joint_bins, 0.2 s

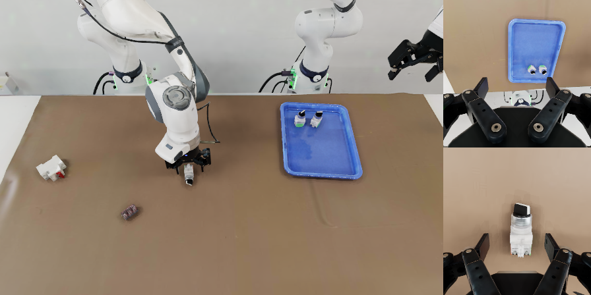R joints 16 19 11 -116 -4 136 26, 528 -121 31, 0 1 -100, 8 -100 -1, 78. L joints 0 -3 0 -86 -2 77 6, 498 438 392, -14 -4 -99, -5 -100 5, 88. Camera 1040 -33 875, -58 2 -81, 3 100 0

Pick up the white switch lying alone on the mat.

128 129 128 128 128 129 128 225 128 128 128 128 128 128 128 255
